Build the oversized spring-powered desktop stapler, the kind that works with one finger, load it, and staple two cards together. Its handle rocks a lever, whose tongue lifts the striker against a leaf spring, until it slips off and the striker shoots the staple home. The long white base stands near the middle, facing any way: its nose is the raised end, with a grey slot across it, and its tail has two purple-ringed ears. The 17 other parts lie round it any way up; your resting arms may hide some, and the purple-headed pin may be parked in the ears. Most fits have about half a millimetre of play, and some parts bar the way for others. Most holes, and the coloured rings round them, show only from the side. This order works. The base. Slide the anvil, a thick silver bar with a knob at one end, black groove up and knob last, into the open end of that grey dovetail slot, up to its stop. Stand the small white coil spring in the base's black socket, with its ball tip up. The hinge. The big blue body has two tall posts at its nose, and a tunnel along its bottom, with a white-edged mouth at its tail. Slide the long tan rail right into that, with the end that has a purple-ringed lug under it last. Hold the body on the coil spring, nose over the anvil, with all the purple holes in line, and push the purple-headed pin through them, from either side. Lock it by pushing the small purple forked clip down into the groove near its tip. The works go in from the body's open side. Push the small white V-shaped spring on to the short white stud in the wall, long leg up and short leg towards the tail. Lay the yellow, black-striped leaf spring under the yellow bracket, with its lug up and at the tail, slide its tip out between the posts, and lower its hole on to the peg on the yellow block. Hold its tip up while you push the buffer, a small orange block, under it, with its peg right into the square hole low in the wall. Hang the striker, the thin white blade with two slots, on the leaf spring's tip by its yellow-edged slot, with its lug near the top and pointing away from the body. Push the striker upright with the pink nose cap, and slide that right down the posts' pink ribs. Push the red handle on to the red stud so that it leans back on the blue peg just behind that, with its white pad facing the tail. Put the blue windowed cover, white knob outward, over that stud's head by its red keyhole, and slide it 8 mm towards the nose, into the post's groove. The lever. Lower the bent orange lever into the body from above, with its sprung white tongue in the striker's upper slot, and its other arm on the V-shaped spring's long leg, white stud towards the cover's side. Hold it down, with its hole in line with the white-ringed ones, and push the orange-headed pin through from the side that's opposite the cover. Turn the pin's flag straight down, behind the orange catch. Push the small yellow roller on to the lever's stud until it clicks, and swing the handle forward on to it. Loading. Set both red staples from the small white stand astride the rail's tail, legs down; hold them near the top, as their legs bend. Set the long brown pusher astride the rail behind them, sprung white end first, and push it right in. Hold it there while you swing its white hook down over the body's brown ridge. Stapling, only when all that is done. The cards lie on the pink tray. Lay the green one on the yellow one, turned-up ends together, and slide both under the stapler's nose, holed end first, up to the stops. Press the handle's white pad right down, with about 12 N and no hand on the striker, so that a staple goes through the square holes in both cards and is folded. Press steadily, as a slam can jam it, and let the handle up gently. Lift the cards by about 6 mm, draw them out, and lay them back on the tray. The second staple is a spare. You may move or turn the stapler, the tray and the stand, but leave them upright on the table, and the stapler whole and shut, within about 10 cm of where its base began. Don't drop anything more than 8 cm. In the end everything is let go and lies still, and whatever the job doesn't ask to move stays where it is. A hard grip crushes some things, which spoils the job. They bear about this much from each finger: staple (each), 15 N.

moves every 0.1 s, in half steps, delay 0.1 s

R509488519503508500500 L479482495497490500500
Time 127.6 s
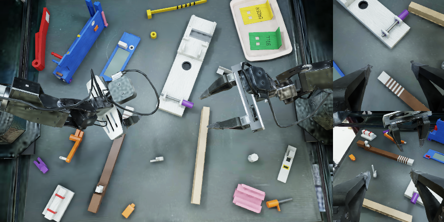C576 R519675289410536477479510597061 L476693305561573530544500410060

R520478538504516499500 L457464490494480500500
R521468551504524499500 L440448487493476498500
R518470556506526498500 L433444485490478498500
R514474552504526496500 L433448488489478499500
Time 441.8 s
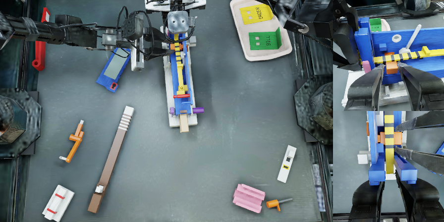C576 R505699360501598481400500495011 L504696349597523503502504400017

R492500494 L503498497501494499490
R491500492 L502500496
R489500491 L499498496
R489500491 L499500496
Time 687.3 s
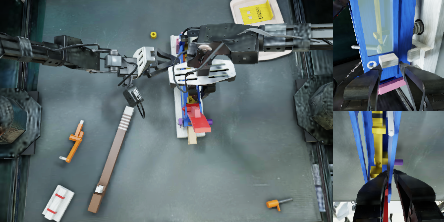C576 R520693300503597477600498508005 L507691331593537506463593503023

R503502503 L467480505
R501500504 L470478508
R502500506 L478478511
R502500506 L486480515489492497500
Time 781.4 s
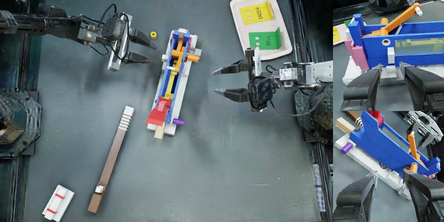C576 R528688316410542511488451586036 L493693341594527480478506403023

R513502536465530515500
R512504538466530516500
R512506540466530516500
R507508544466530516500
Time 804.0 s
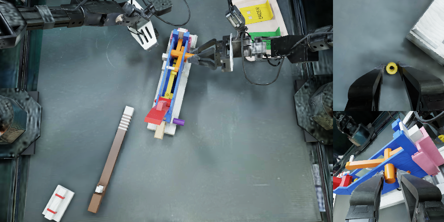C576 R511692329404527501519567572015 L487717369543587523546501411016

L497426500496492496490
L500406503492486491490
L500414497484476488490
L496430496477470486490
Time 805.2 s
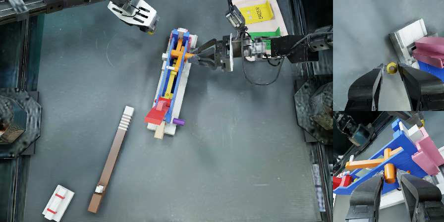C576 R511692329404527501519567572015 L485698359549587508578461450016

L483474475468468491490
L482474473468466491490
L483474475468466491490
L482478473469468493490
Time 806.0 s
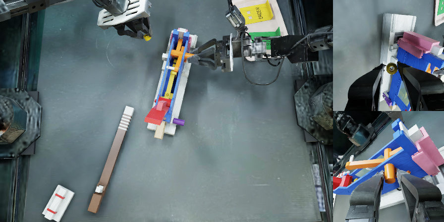C576 R511692329404527501519567572015 L482692348556583495583444502016

L483480472466470492490
L485482471465470494490
L486484469465470494490
L486484469465470494490
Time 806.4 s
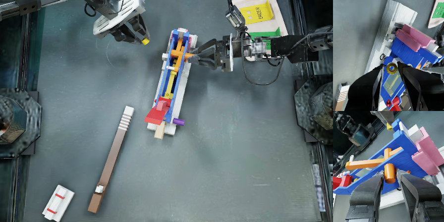C576 R511692329404527501519567572015 L481690342560579489578444529016

L486486469463470495490
L486486472463470495490
L488488471463470495490
L489486472463470495490
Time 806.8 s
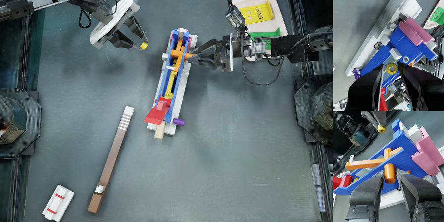C576 R511692329404527501519567572015 L481687336565574484569451553016

L490488468463472495490
L492490470463472495490
L493490468461472495490
L495488470461472495490
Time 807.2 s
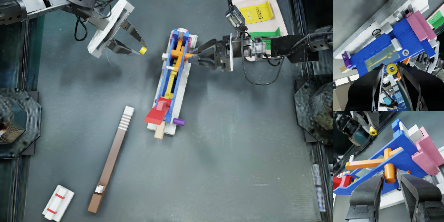C576 R511692329404527501519567572015 L481684330570568481557463573016

L496490469461472495490
L499492469461474495490
L503492465459474493490
L506492465459476493490
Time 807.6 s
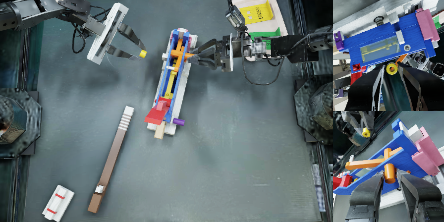C576 R511692329404527501519567572015 L483681326576561479542479588016

L513494464458476495490
L519496467458476495490
L524498470465482497490
L524504476475488499490
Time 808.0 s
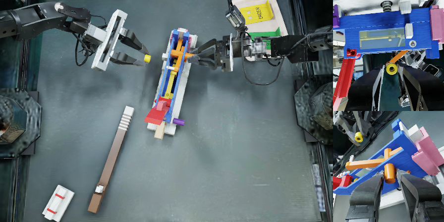C576 R511692329404527501519567572015 L487678321582553477528498596016

L521510481480492502490
L518512487486494502490
L516510488491498502490
L519506491
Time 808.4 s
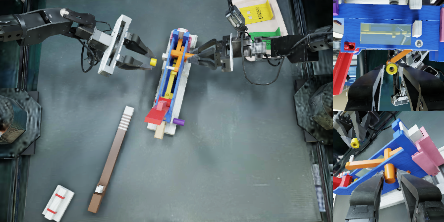C576 R511692329404527501519567572015 L491678319582552477525504597016

L519504491
L519506491
L516504491
L510504494
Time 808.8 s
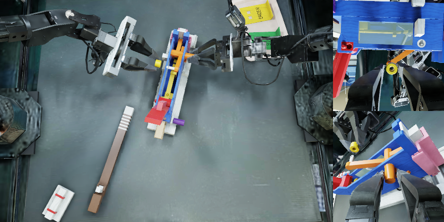C576 R511692329404527501519567572015 L493678318582552477525504597016

L504504496
L502504496
L503506497
L503504497
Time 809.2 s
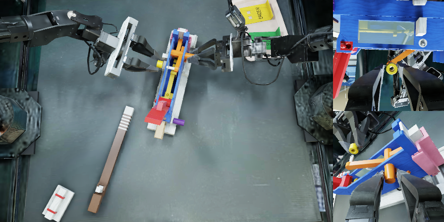C576 R511692329404527501519567572015 L494678318582552477525504597016

L502506496
L500504497
L500502497
hold
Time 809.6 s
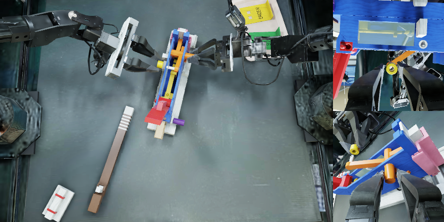C576 R511692329404527501519567572015 L494679318582552476525506597016

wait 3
L503500497499498496490
L509500498499496493490
L507504493496496493490
L506510492498496494490
L502510493
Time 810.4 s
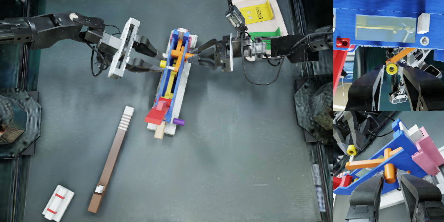C576 R511692329404527501519567572015 L497677318585547477523505597016

L498512494
L495510497
L495510497
L495510497
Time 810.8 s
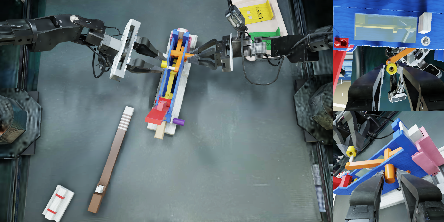C576 R511692329404527501519567572015 L497677318586546478522506597016

L495510497
L494508500
L496506498
L499502499
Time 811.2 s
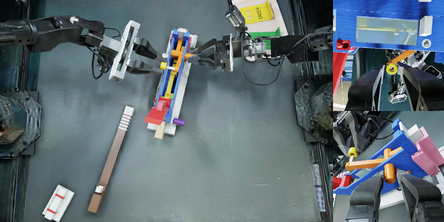C576 R511692329404527501519567572015 L496679317586547478522506597016

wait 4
L503498500500498500490
L506496500499496499490
L509496498
L509498498
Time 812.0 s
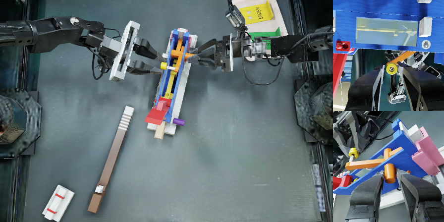C576 R511692329404527501519567572015 L497679317586547479521506598016

L507498499
L507500499
L507498502
L506498500
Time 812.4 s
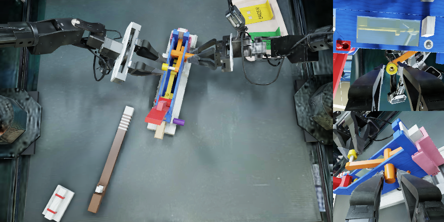C576 R511692329404527501519567572015 L497679317586547479521506598016

L504498502
L505498503
L504498502
L503498500
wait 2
L503498503
L501498501
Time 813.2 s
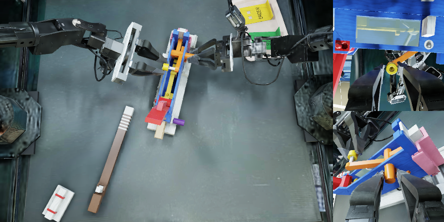C576 R511692329404527501519567572015 L498679317586546479521506598016

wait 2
L504498499507498499490
L511498498517498498490
L514496498523496496490
L514498498523498496490
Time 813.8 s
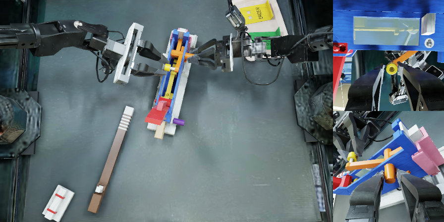C576 R511692329404527501519567572015 L500679316587547483521498598016

L513496499520498495490
L510496499519498494490
L507496499500498500490
L506500500480496505490
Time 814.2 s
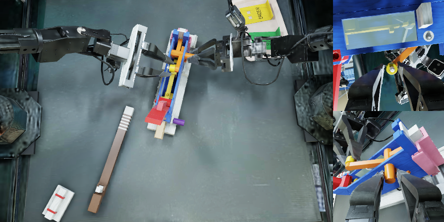C576 R511692329404527501519567572015 L502680316588547488520488597016

L503498500471498507490
L503498500468500507490
L501500501480502505490
L501498499491502502490
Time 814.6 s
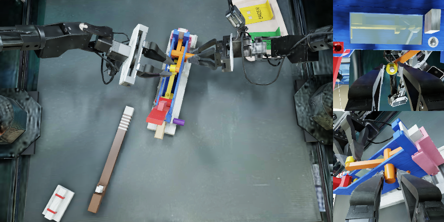C576 R511693329404527501519567572015 L502679316586547480520505598016

L503496500
hold
hold
hold
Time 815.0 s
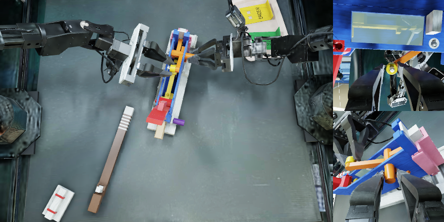C576 R511693329404527501519567572015 L502679316585548480520505598016

R500498500500500500517 L503498500499498499514
R500500500500500500517 L501498501499498499511
R499500501500500500514 L501498501499498499509
hold
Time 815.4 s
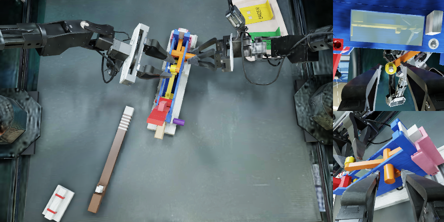C576 R511693329404527501520567572031 L503679316586547480519507598027

R513496499 L480490505
R528490499 L461480508
R551484497 L446472511
R567482500 L437470516
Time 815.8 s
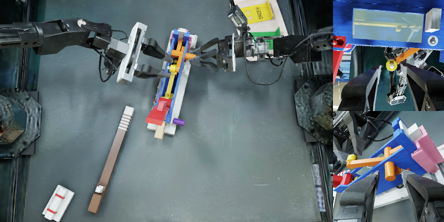C576 R515691329404527500519567572031 L499676317586547479520506598027

R568484498 L433474509507506502500
R564486497 L428480503513512502500
R541494495 L425484494522520504500
R520498495 L424486487528524507500
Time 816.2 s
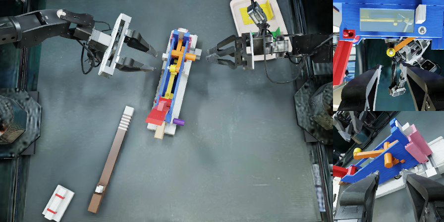C576 R525688330404527501519566572031 L488672318584549477527499596027

R507504493 L432486483531528507500
R506504495 L436486482532528506500
R506504495 L446486481532530506500
R505504493 L451486484534530505500
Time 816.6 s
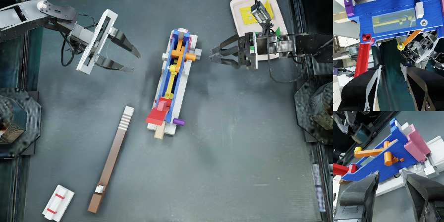C576 R525688329404527501519566573031 L477670315578556472544483588027

R504502496 L458482483535530503500
L463480485535530501500
L470478484535530501500
L473480484534530502500
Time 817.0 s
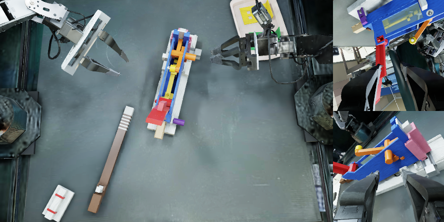C576 R526689329404527501519566572031 L470668312571563470560468574027

L475480484535530501500
L478480482534532499500
L483480481534532499500
L484482482534532499500
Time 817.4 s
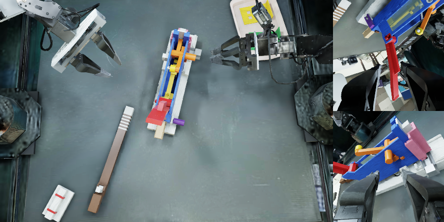C576 R526689329404527501519566572031 L466665311565570470572456554027

L486484481536534498500
L488482481536532498500
L488484481536532498500
L491484481536532498500
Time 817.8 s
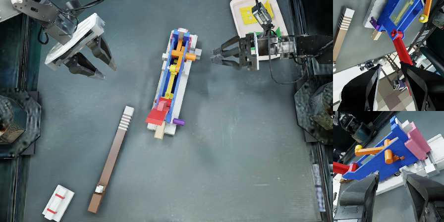C576 R526689329404527500519566572031 L464663308560575472580448530027

L493484483536532498500
L495484483536532498500
L497484484536532495500
L498486483536532495500
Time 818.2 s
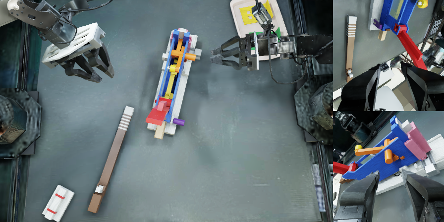C576 R526689329404527501519566572031 L462662306555580476583444503027

L499486484536532495500
L501484483536532495500
L502484485536532495500
L504486486534532493500
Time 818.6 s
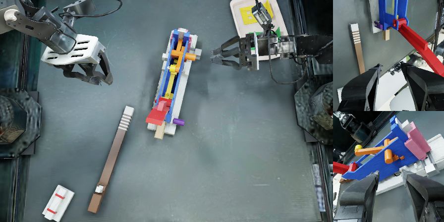C576 R526689329404527501519566572031 L462660304552583482580444476027

L506486486536532492500
L508488488536532492500
L509486486536532492500
L509486486536532492500
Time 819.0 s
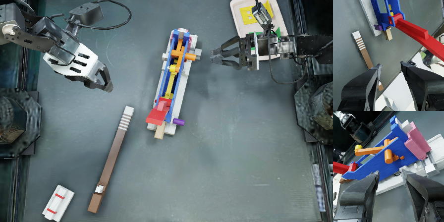C576 R526689329404527501519566572031 L464659302552585488571450451027

L512486487536532492500
L513488488536532492500
L516490488536532492500
L516492488537532491500
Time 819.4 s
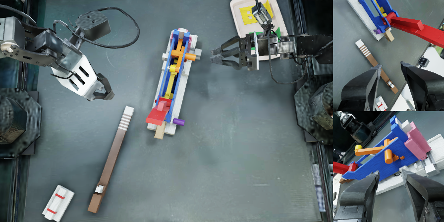C576 R526689329404527501519566572031 L466657300552585494558459429027

L519492488537530491500
L520492490537530491500
L522494489536532492500
L523496490536532492500
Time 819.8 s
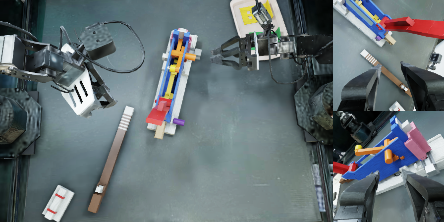C576 R526689329404527501519566572031 L469655298556583501542473413027

L525498489536530492500
L525498489537530491500
L526500487537530491500
L528502489537530491500
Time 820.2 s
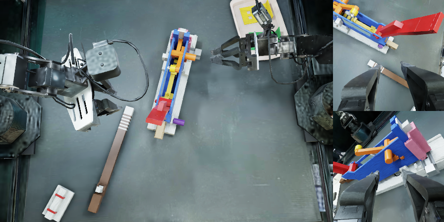C576 R526689329404527501519566572031 L474654296561579507524490403027

L526508490537530491500
L526512490539530492500
L526516490537528494500
L526516490539528492500
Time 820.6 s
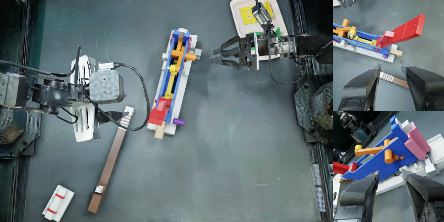C576 R526689329404527501519566572031 L479652294567574512507510401027

L527518492539528492500
L526516490539528492500
L517514495527520494500
L516514497523518496500
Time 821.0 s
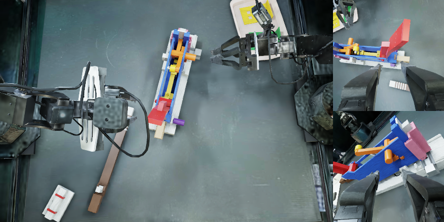C576 R526689329404527501519566572031 L484653292572567515494529404027

L516516499523516496500
L517516498526516496500
L511514498519514497500
L511516498519514497500
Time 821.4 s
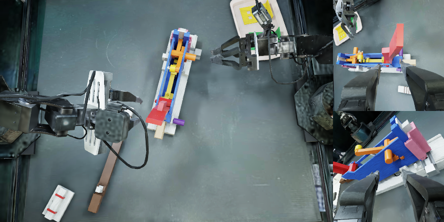C576 R526689329404527501519566572031 L487653292576563517487539409027

L513518499523516496500
L513518499523516496500
L507514499514510498500
L503510500508506500500
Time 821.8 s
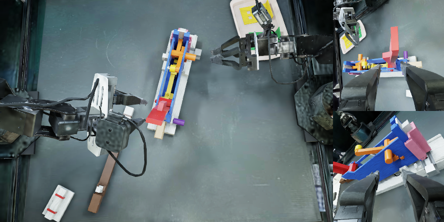C576 R526689329404527501519566572031 L489653292579559517483548414027

L499512501504504502500
L499510499
L499512499
L497510500
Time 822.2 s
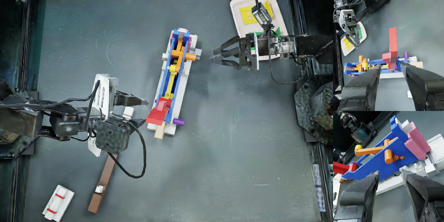C576 R526689329404527501519566572031 L489654291579559517482549414027

L499508501
hold
hold
hold
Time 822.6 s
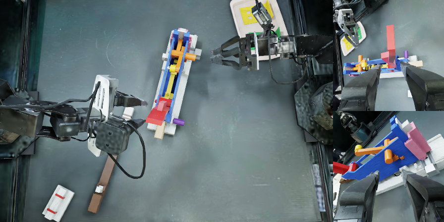C576 R526689329404527501519566572031 L489655291579559517481549415027

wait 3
L511506503
L518514505
L524516506503500500500
L522510510
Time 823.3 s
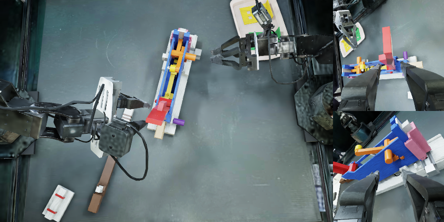C576 R526689329404527501519566572031 L491657291578560517479550416027

L514504509
L514500506
L515500508
L516502509
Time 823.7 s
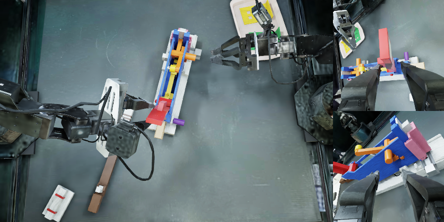C576 R526689329404527501519566572031 L493659291578560517479551417027

L519498510
L515496508
L512488508
L508486506
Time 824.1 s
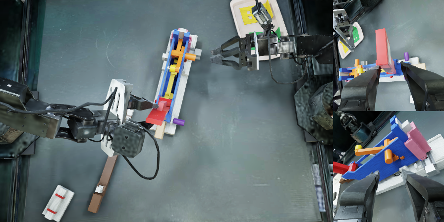C576 R526689329404527501519566572031 L494661292578560517478551417027

L507486505
L507486505
L507486505
L505488503
L504492502
